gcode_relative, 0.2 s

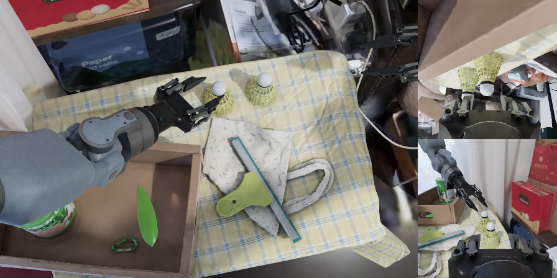R 537 -298 160, 23 90 -36, 97 -26 -3, 49. L 569 -24 90, 43 -75 -51, 86 51 -2, 49. Camera 172 68 1098, 29 -6 -96, -22 -98 0

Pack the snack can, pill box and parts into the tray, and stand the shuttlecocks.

T1 G91 G1 X0.0 Y0.0 Z0.0 A0.0 B0.0 C0.0 S49.8
T2 G91 G1 X-3.9 Y11.4 Z31.3 A-0.3 B-0.1 C0.2 S55.9
